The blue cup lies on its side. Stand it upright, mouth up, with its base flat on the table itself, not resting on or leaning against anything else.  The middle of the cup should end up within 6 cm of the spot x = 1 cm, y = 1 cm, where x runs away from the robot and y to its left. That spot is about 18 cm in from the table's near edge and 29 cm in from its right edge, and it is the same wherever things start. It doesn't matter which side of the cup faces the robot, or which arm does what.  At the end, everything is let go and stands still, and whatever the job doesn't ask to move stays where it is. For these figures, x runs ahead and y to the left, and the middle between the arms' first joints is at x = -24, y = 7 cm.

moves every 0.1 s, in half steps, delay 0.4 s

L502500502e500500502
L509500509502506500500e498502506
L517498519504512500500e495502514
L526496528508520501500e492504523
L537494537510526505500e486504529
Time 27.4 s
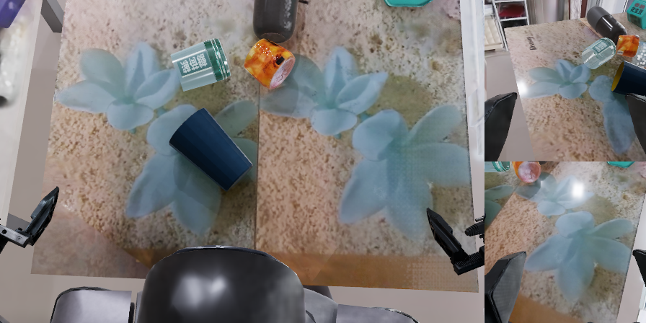C575 R571675287470559575593502536081e570673226 L437678295541528587591498458082e449687231

L547492545513534507500e483502537
L560492550513540509500e481502543
L568492551515544509500e479500550
L578492551515548511500e480498554
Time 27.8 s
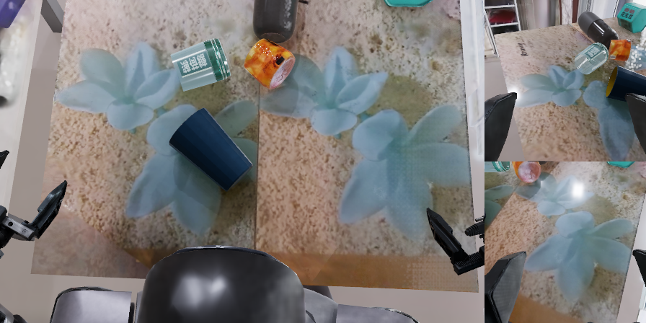C575 R571675287470559575593502536081e570673226 L441677299549524584586498450082e448688234

L588492548517552515500e480496558
L593494543517554519500e480492564
L599498537518556523500e483488565
L600502529518558527500e483482567
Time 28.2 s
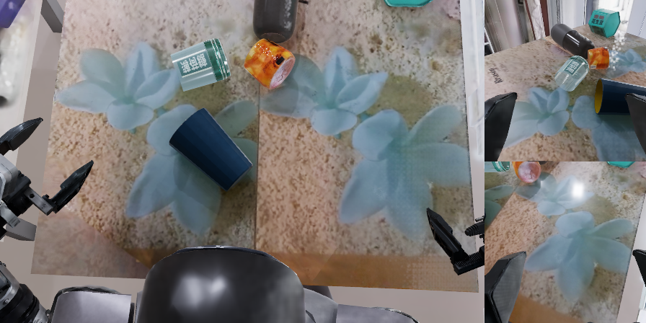C575 R571675287470559575593502536081e570673226 L452676308568518571571507430082e446688243

L602506521518558529500e483478567
L597512513516558533500e485474567
L591520506517556535500e489470565
L580528500517554539500e488466563
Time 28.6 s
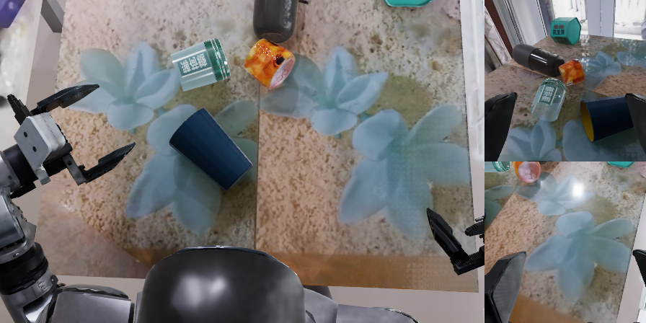C575 R571675287470559575593502536081e570673226 L469675315586520548544522413082e443687253

L568536495517552541500e490464557
L554542492517550543500e492460555
L539546489515546545500e491458549
L523550490515542545500e493458545
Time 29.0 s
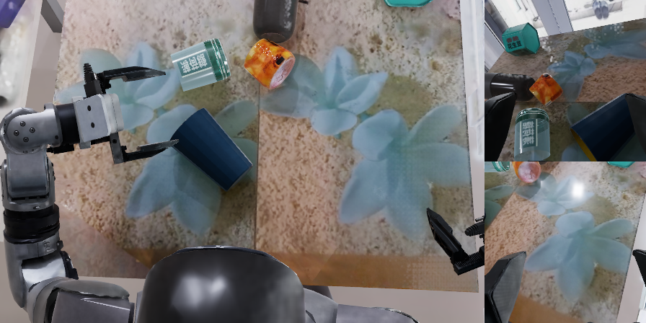C575 R571675287470559575593502536081e570673226 L486677316592533520507535407082e441682265

L508550493515538545500e493456541
L494548496513534543500e494458534
L482544499513530541500e494458530
L474540502511526537500e494460527
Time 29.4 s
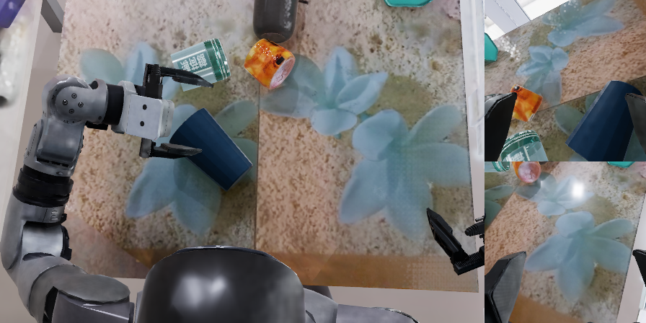C575 R571675287470559575593502536081e570673226 L495685314583555498471541413082e440676273

L468534504511522535500e493462521
L466528506508516531500e495466516
L467520508508514528500e495470514
L469512512508510522500e497474510
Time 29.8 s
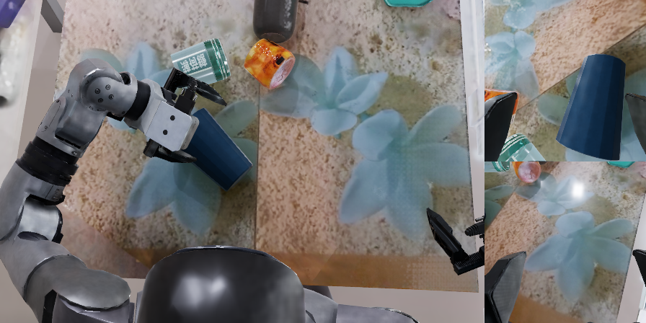C575 R571675287470559575593502536081e570673226 L493694313566574487445535424082e440670279

L473504514509506515500e497480508
L479498514507502510500e496486504
L487490513506500506500e496488502
L493486515506498502500
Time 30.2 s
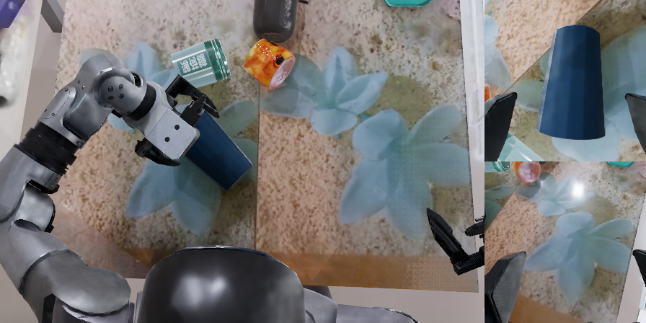C575 R571675287470559575593502536081e570673226 L489700312551584482432527431082e439665282

L493484515508498499500
L495484516508498499500
L495484516508498499500
L497484514506498500500
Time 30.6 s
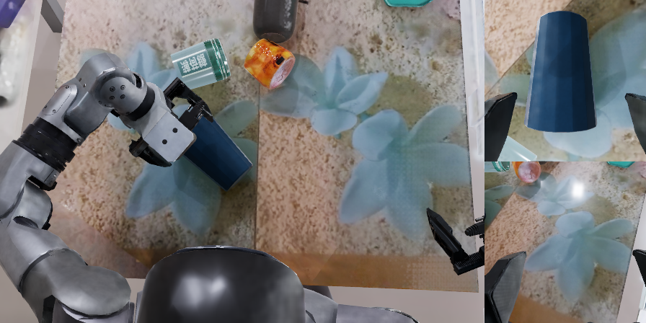C575 R571675287470559575593502536081e570673226 L487702312547586481430523433082e439664282

L497484514506498500500
L497484514506498500500
L497484514506498500500
L497484516508498499500
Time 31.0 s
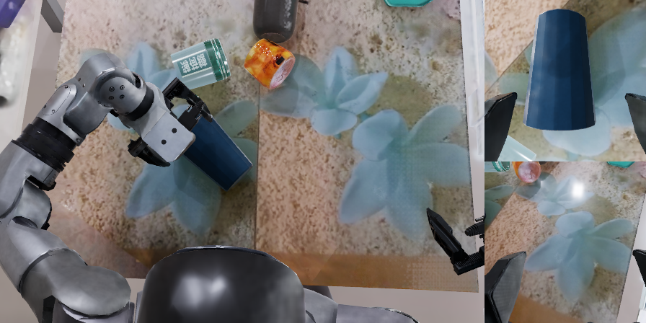C575 R571675287470559575593502536081e570673226 L486702312547586481430523433082e439664282

L497486512506498498500
L499490508
L499492508
L498494506
L498494506
L498492506
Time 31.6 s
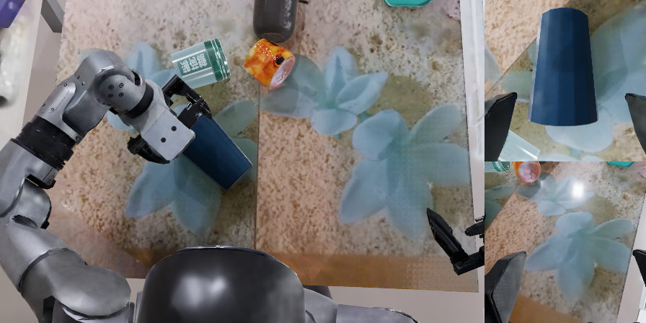C575 R571675287470559575593502536081e570673226 L486701313547587483430525433082e439663282

L498492506
L498494506
L498494506
L498494506
L498494506
L498494506
L498494506
L498496504
L498496502
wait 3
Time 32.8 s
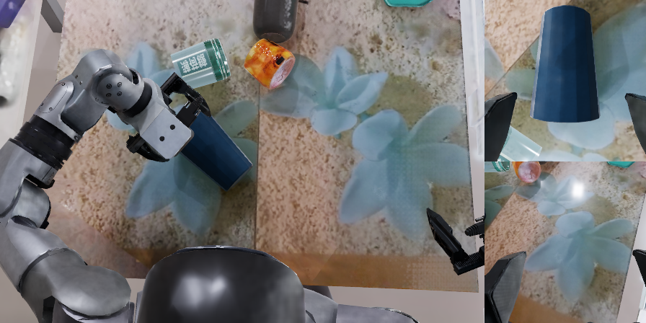C575 R571675287470559575593502536081e570673226 L486700313547587484430526433082e439663282

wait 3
L508510501
L512520501
L516532503
L516536499
L516538497e511500509
L516538497498504502500e511498509
L516540495
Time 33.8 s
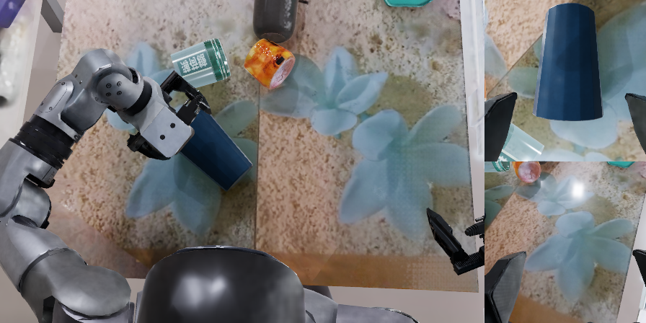C575 R571675287470559575593502536081e570673226 L487701314548587485431527433082e439663283

L514538495
L518536495
L516538493
L514536493
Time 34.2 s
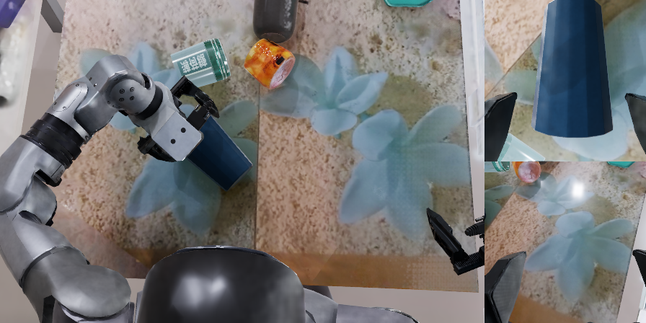C575 R571675287470559575593502536081e570673226 L489707315547587485430526433082e441664284

L514532493
L514532493
L511524491498502500460
L507516491498502500460
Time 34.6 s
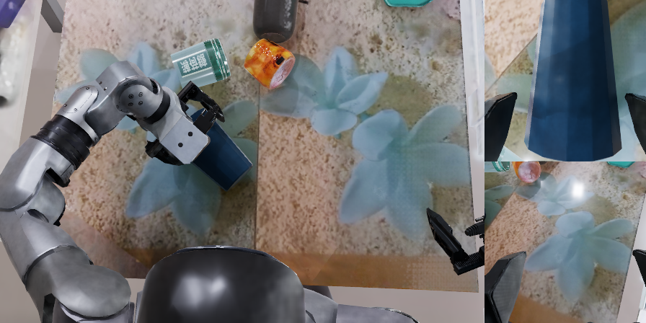C575 R571675287470559575593502536081e570673226 L491712315548587485430526433082e443666285

L506510494498502500460
L505510492498502502460
L505510492498502502460
L507498491500504504490
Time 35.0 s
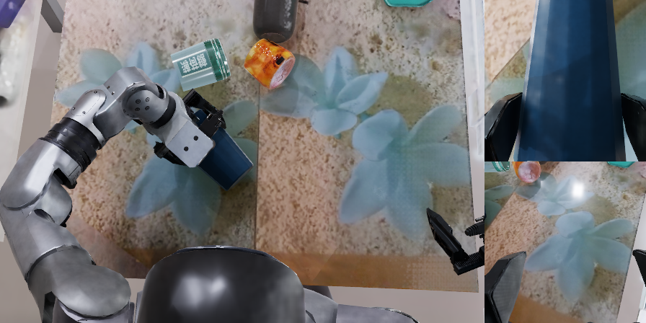C575 R571675287470559575593502536081e570673226 L492714315548587485431527433070e444667285

L507486491502508504490
L507476491504510506490
L504470498509510509490
L508468497511510511490
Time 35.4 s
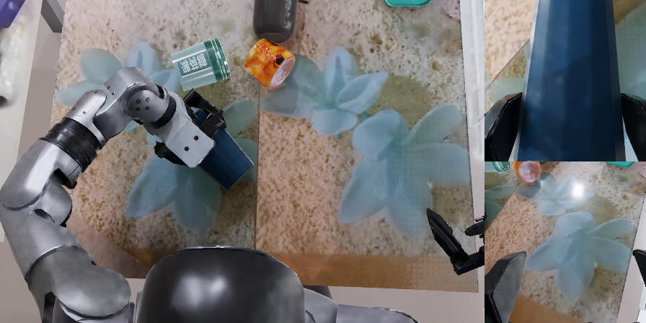C575 R571675287470559575593502536081e570673226 L493714315547587485431526433070e444667285

L510468497513512513490
L506480498511510511490
L506480498511512513490e499474512
L506480498513514515490e501470514
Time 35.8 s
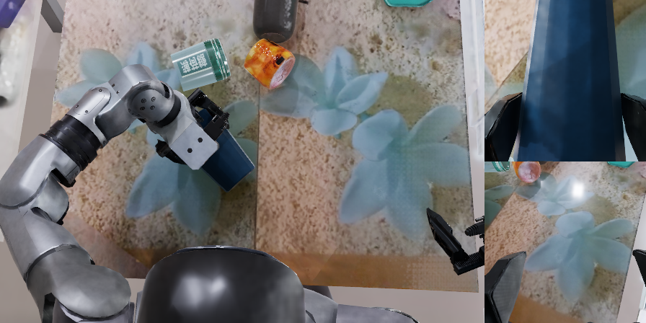C575 R571675287470559575593502536081e570673226 L494709314543589486426526438070e444665286

L506482496513512515490
L507494491505508508490
hold
hold
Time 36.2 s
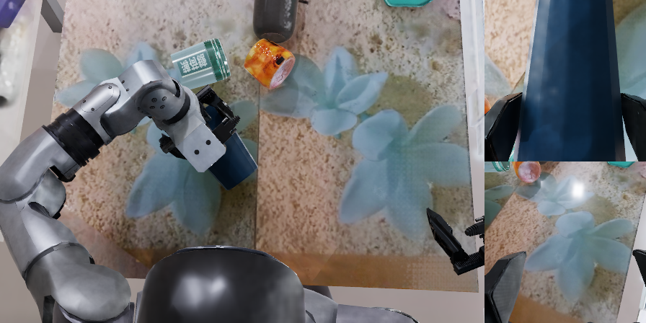C575 R571675287470559575593502536081e570673226 L495704314535593491419525446070e444662287

hold
hold
L508498503510506501490
L516492503518514501490
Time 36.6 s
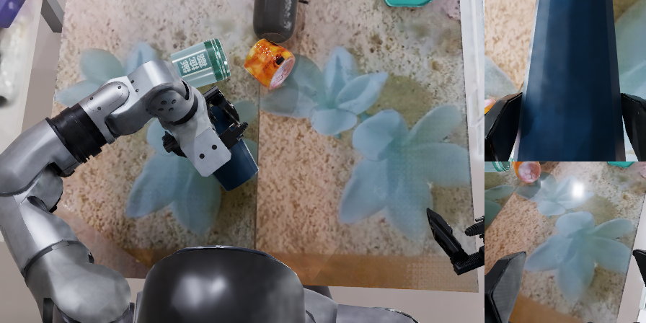C575 R571675287470559575593502536081e570673226 L496703313532594492417524449070e444659288

L528484502528520498490
L532482500532524498490
L526486500524520498490
L524486500526520498490
L528484500528522498490
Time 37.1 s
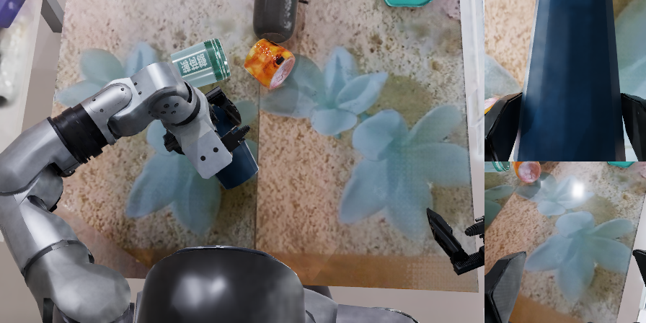C575 R571675287470559575593502536081e570673226 L497702314531595498414527456070e444659288

L526488496524520498490
L526486500526520500490
L532486498528524498490
L526488498522518498490
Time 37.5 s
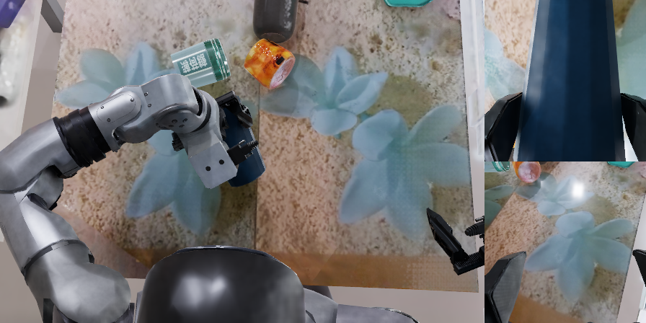C575 R571675287470559575593502536081e570673226 L501700314532594509410533472070e444658289

L528490496524520498490
L532488496528524498490
L536486495536528497490
L538486495538530499490
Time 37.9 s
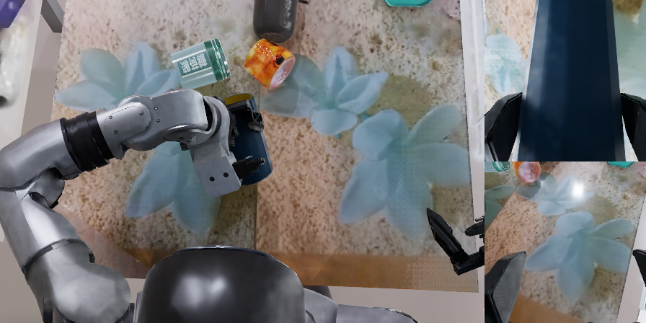C575 R571675287470559575593502536081e570673226 L504697314533592520408536487070e445658289

L536488495538530499490
L536488495538530499490
L535490491538530499490
L533492492538530499490
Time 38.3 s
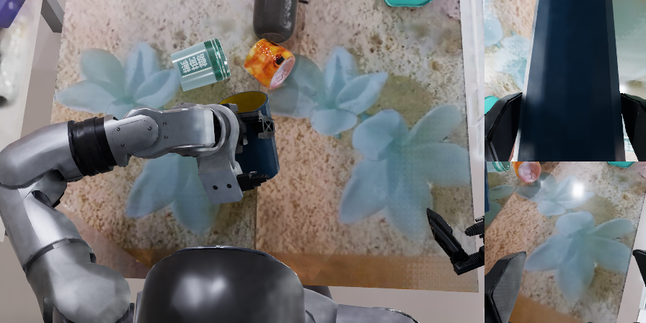C575 R571675287470559575593502536081e570673226 L508696314537588531407537506070e446658290

L533494490536532499490
L533496490536532499490
L531502488536530499490
L531504486536530499490
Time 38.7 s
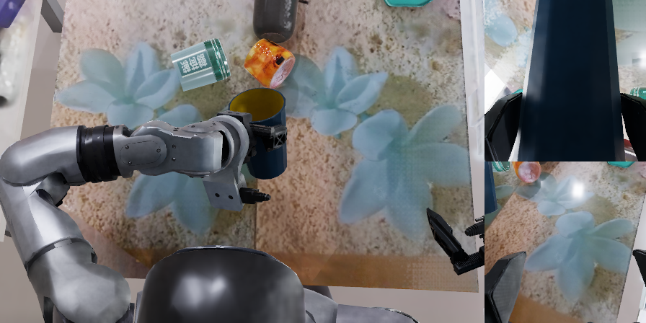C575 R571675287470559575593502536081e570673226 L513694314542579544410532528070e447659290

L529508486536532499490
L529512484536532499490
L525520482534530502490
L525524480530528502490
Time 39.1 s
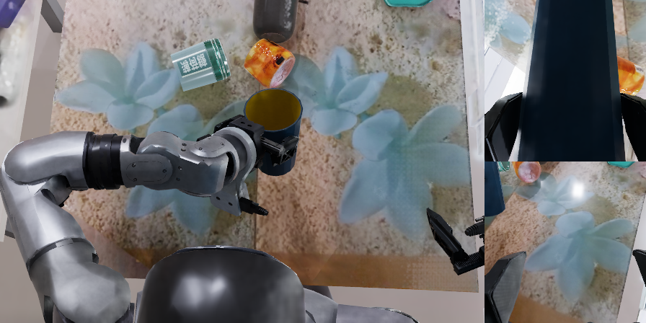C575 R571675287470559575593502536081e570673226 L517694314550570552416523549070e447660290

L521522482524526500490
L517526485518522499490
L513530487516518499490
L513532487516516499490
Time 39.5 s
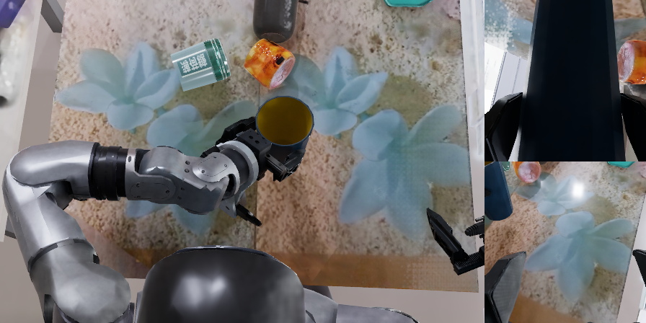C575 R571675287470559575593502536081e570673226 L520697312558560556425511565070e447663289

L511520489512512499490
L511520487508510497490
L509524487506508498490e508504501
L509524487504506498490e510502505
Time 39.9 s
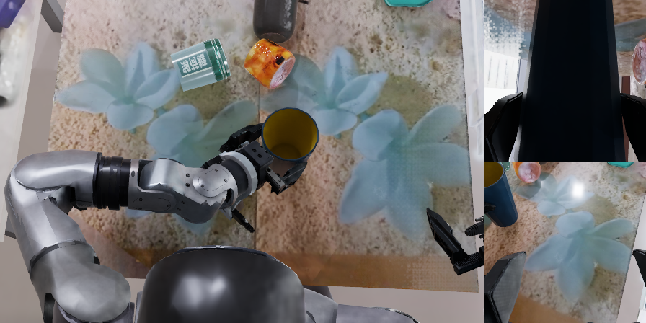C575 R571675287470559575593502536081e570673226 L521703311563555555433503574070e447666288

L509520487502506498490
L507518485498504498514
L505516484498504500512
L503514484496504502511
